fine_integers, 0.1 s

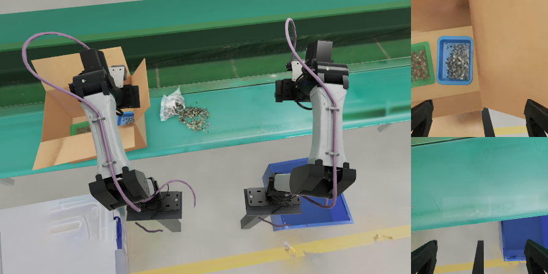R 275 -260 298, 47 3 -88, -2 -100 -4, 75. L 272 286 304, 49 2 -87, 4 -100 0, 76. Camera -197 33 920, 46 -1 -89, -4 -100 -1
27524,-26013,29813,-30173,371,-7464,7526,27186,28628,30443,-30343,-619,-7889,7575

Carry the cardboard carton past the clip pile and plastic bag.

28294,-21311,30357,-28767,762,-8047,6622,27486,31502,30134,-30071,-619,-8799,6627
